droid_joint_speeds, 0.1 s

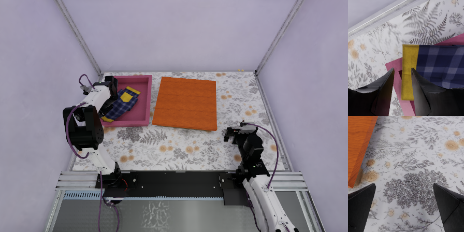R joints 3 17 0 1 3 -1, 243 -302 89, 96 0 -27, 1 -100 4, 90. L joints 4 106 79 -58 -46 -55, 332 431 101, 2 72 -69, 89 -33 -32, 26. Camera -116 14 846, 51 1 -86, 1 -100 -1

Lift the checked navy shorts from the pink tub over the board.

[0.00, 0.00, 0.00, 0.00, 0.00, 0.00, 0.01, 0.02, 0.00, -0.03, 0.05, 0.00, 0.03, 0.72]
